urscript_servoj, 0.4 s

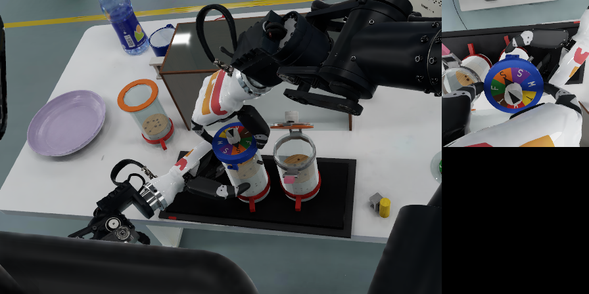R joints 99 -22 -16 81 -96 8 23, 383 -3 163, -1 0 -100, 9 100 0, 75, tips -7 83 204, -9 180 212, -16 119 145, -37 124 145, -55 128 144. L joints -10 6 -50 -81 92 6 -3, 384 0 77, -1 -97 -24, 100 -1 0, 65, tips -16 103 185, -14 193 188, 1 134 131, 21 141 129, 39 150 128. Camera -16 -215 715, 54 32 -77, 21 -95 -25
servoj([1.7203, -0.3876, -0.2814, 1.4106, -1.6750, 0.1378, 0.4002]) # right
rq_move(74) # right
set_thumb([-0.007, 0.083, 0.204]) # right
set_index([-0.009, 0.180, 0.212]) # right
set_middle([-0.016, 0.119, 0.145]) # right
set_ring([-0.037, 0.124, 0.145]) # right
set_little([-0.055, 0.128, 0.144]) # right
servoj([-0.1763, 0.0979, -0.8686, -1.4115, 1.6051, 0.1124, -0.0576]) # left
rq_move(80) # left
set_thumb([-0.016, 0.103, 0.185]) # left
set_index([-0.014, 0.193, 0.188]) # left
set_middle([0.001, 0.134, 0.131]) # left
set_ring([0.021, 0.141, 0.129]) # left
set_little([0.039, 0.150, 0.128]) # left

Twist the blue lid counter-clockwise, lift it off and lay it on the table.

servoj([1.8678, -0.5300, -0.2151, 1.5263, -1.4961, 0.3454, 0.2675]) # right
rq_move(186) # right
rq_move(202) # left
set_thumb([-0.016, 0.102, 0.185]) # left
set_index([-0.013, 0.193, 0.188]) # left
